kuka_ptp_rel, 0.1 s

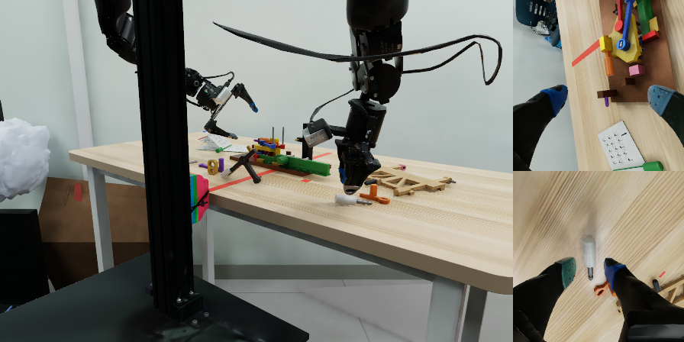R joints 29 66 -74 77 -44 29 26, 201 -273 38, 8 22 -97, 77 60 20, 31. L joints -42 -39 68 48 27 -11 -40, 383 132 105, 44 -69 -58, -66 19 -73, 93. Camera -400 -547 230, 75 61 -25, 63 -77 0

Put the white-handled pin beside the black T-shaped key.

R: PTP_REL {A1 -0.02, A2 -0.43, A3 -0.07, A4 -0.55, A5 -0.10, A6 -0.23, A7 -0.06}
R: GRIP(31.1)
L: GRIP(93.8)
